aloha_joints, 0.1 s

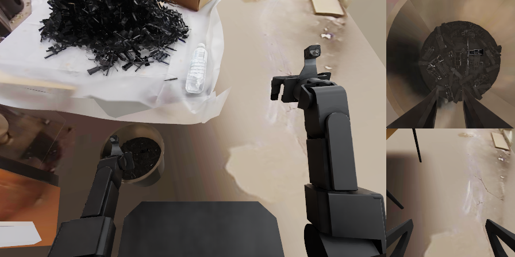R joints -9 11 -2 -105 -4 1 56, 602 -272 625, 84 -8 -54, -1 -99 13, 99. L joints -2 -7 7 68 8 4 -41, 460 321 306, 43 13 -90, 23 -97 -3, 32. Torso joints 201. Base. Camera 219 26 1017, 49 0 -87, 0 -100 0
[-0.032, -0.130, 0.114, 1.182, 0.147, 0.072, -0.709, 0.32, -0.156, 0.184, -0.028, -1.824, -0.065, 0.019, 0.983, 0.99, 0.201, 0.000, 0.000, 0.000]

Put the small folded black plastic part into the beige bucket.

[-0.046, -0.128, 0.117, 1.216, 0.147, 0.074, -0.713, 0.34, -0.156, 0.184, -0.028, -1.824, -0.065, 0.019, 0.983, 0.99, 0.201, 0.000, 0.000, 0.001]
